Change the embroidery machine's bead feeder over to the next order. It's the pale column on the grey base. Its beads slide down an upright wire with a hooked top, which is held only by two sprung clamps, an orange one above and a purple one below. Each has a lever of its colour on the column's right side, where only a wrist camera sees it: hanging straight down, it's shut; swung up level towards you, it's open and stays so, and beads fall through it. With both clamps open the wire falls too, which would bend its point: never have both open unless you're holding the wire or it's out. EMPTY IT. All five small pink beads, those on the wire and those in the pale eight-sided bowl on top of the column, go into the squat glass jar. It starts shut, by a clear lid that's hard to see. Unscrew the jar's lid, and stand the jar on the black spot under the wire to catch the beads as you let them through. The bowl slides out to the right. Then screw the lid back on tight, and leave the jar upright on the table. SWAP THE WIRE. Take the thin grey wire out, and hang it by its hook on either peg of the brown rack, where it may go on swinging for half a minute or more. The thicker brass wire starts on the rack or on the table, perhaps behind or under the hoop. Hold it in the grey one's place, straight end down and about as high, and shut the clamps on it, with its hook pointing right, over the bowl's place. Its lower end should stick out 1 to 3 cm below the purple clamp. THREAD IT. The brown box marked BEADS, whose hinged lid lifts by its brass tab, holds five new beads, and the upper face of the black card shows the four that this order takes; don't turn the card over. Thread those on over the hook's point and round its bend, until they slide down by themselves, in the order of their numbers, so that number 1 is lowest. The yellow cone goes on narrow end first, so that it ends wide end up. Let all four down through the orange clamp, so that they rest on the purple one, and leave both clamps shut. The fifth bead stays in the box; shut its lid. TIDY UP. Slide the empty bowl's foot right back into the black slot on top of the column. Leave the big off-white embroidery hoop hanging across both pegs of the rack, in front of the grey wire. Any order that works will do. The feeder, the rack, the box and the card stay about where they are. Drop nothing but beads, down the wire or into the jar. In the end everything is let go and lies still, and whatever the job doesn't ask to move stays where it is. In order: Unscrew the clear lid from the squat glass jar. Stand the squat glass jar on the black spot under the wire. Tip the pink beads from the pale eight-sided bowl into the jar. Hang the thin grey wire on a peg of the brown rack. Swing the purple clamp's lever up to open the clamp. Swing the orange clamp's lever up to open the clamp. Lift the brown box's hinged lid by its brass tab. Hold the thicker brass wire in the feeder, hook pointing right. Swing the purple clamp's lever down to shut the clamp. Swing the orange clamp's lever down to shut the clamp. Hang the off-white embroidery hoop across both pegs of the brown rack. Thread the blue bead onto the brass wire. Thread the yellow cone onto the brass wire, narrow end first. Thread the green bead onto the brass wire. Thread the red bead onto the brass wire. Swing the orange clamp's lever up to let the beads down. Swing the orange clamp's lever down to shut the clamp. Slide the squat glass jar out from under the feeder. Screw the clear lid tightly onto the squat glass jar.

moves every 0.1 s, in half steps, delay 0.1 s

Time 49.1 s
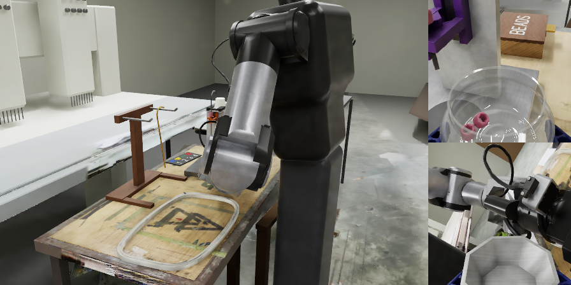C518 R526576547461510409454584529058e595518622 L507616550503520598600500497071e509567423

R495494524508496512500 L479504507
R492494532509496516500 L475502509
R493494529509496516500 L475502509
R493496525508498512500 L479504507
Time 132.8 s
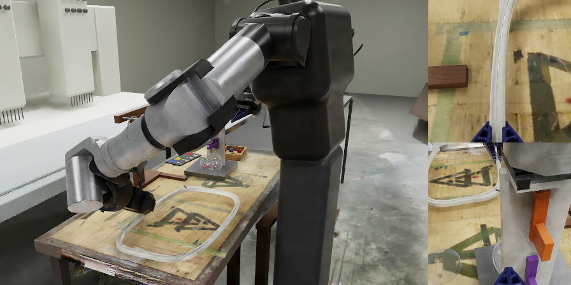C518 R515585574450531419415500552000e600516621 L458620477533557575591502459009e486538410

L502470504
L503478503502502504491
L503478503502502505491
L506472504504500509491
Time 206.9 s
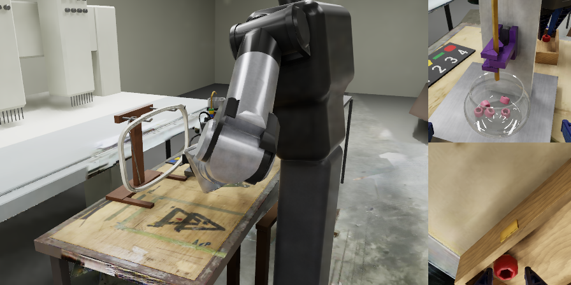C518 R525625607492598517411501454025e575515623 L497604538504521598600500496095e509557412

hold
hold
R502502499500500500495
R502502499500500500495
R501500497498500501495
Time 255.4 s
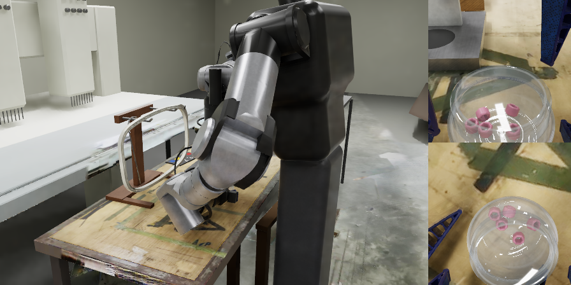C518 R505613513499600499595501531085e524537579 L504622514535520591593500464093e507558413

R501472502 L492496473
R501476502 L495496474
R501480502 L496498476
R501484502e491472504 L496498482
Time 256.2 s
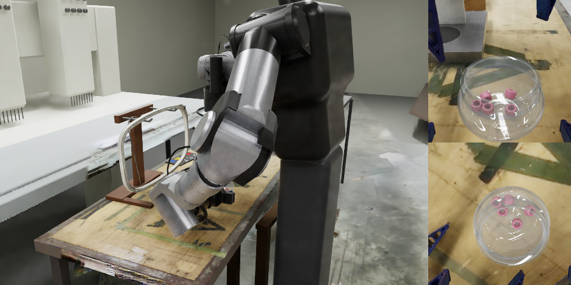C518 R505606513499600499595502532085e521531580 L502619507535520591593500464093e507554409

R502494504 L497500484
R502494504 L497500484
R502494504e495482502 L499500483
R502496504e495480502 L497502484
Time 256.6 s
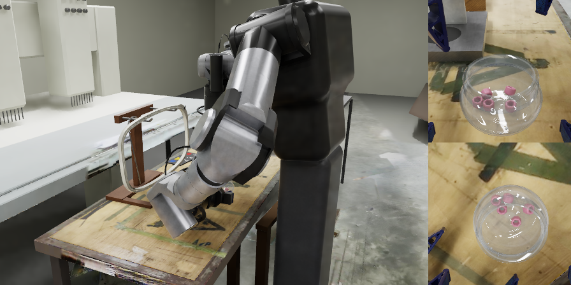C518 R505605513499600499595502532085e521530580 L501618505535520591593500464093e507553409

R502496504 L498502486
R503496503 L498500486
R503496503 L500500485
L500500485
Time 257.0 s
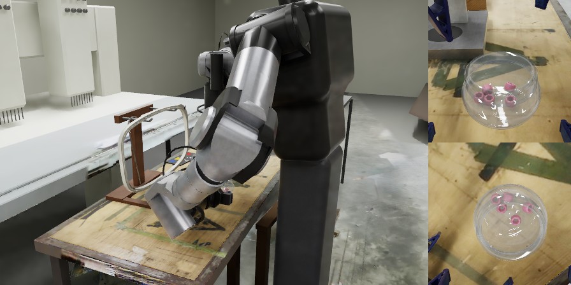C518 R505604513499600499595502532085e521527580 L500618503535520591593500464093e507552408

L499500487
L498500486
L498500486
Re496486502 L499502487
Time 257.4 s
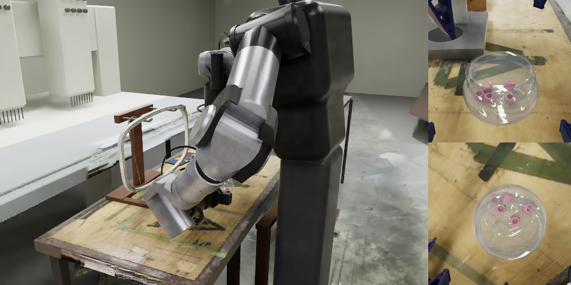C518 R505604514499600499595501532085e521527580 L500617502535520591593500464093e507551407

Re496486502 L500504491
L501504493
L501504493
L501502493
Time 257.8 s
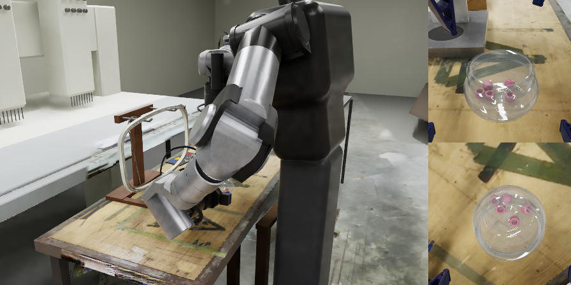C518 R505604514499600500595501532085e520526580 L499617501535520591593500464093e507551407

L502502495
L502502495
L502504495
L502504495
L502504495
L502502495
L502502495
L502502495
L502502495
L502502495
L503502497
L503502497
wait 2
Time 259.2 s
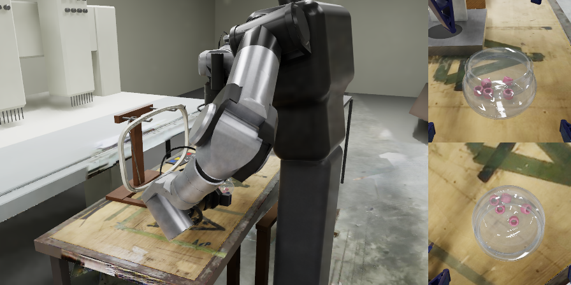C518 R505604514499600500595501532085e520526580 L499617500535521591593500464093e507551407

hold
hold
hold
hold
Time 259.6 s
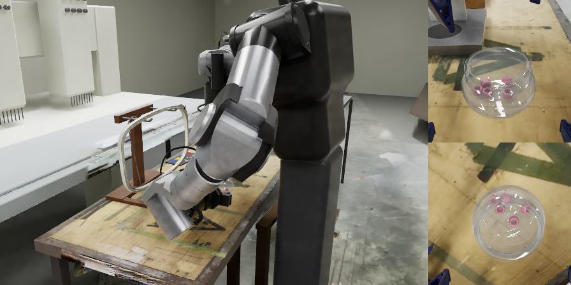C518 R505604514499600500595501532085e520526580 L500617500535521591593500464093e507551407

hold
hold
hold
hold
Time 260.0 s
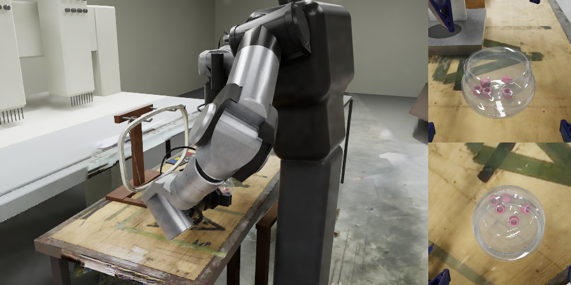C518 R505604514499600500595501532085e520526580 L500617500536521591593500464093e507551407

done
